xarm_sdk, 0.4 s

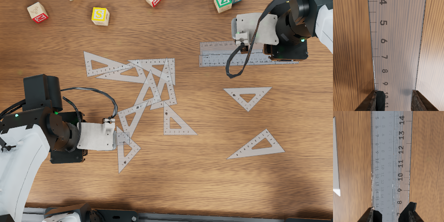R 374 -108 93, 2 26 -96, 100 4 3, 27. L 177 286 17, -3 0 -100, -100 -8 3, 27. Camera 139 2 851, 13 11 -99, 3 -99 -11
right.set_servo_cartesian([374.1, -107.6, 93.3, 178.2, -15.1, 92.7])
right.set_gripper_position(222)
left.set_servo_cartesian([177.2, 286.3, 16.9, 178.4, -0.1, -85.3])
left.set_gripper_position(221)

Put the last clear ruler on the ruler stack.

right.set_servo_cartesian([373.9, -107.5, 93.2, 178.2, -15.1, 92.7])
right.set_gripper_position(197)
left.set_servo_cartesian([187.9, 288.1, 78.5, 180.1, 0.0, -85.3])
left.set_gripper_position(191)
